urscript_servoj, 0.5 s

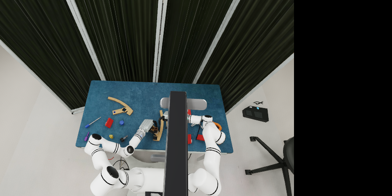R joints 65 -92 -17 -37 -117 76 84, 369 -58 143, -65 46 -61, 49 86 12, 42, tips -9 71 134, -8 134 140, -15 90 84, -33 89 79, -52 94 76. L joints -44 -103 -17 -106 36 62 36, 356 -11 105, -10 -70 -71, 99 -15 1, 21, tips -7 70 134, -5 115 141, 5 84 87, 23 85 82, 42 91 79. Camera -11 51 1268, 48 1 -88, 4 -100 1
servoj([1.1418, -1.6014, -0.3023, -0.6409, -2.0443, 1.3324, 1.4689]) # right
rq_move(151) # right
set_thumb([-0.009, 0.071, 0.134]) # right
set_index([-0.008, 0.134, 0.140]) # right
set_middle([-0.015, 0.090, 0.084]) # right
set_ring([-0.033, 0.089, 0.079]) # right
set_little([-0.052, 0.094, 0.076]) # right
servoj([-0.7744, -1.7902, -0.3030, -1.8513, 0.6250, 1.0758, 0.6343]) # left
rq_move(202) # left
set_thumb([-0.007, 0.070, 0.134]) # left
set_index([-0.005, 0.115, 0.141]) # left
set_middle([0.005, 0.084, 0.087]) # left
set_ring([0.023, 0.085, 0.082]) # left
set_little([0.042, 0.091, 0.079]) # left

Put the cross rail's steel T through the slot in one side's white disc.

rq_move(134) # right
set_thumb([-0.009, 0.071, 0.133]) # right
set_index([-0.008, 0.133, 0.140]) # right
servoj([-0.7934, -1.8072, -0.3157, -1.8000, 0.6102, 1.0445, 0.6195]) # left
rq_move(255) # left
